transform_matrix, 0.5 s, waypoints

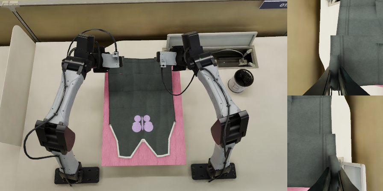R 483 -111 211, 44 49 -75, 86 1 51, 11. L 479 135 227, 46 -48 -75, -86 -4 -51, 12. Camera 9 8 1126, 31 -1 -95, -3 -100 0
right matrix: -0.254 0.860 0.442 0.483 0.871 0.005 0.491 -0.111 0.420 0.510 -0.751 0.211; gripper: 0.011
left matrix: -0.215 -0.860 0.463 0.479 -0.878 -0.038 -0.478 0.135 0.428 -0.509 -0.747 0.227; gripper: 0.012

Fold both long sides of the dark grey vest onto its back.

right matrix: -0.279 0.834 0.476 0.483 0.871 0.011 0.492 -0.110 0.405 0.552 -0.729 0.225; gripper: 0.000
left matrix: -0.224 -0.856 0.466 0.481 -0.879 -0.029 -0.476 0.132 0.421 -0.517 -0.746 0.228; gripper: 0.000
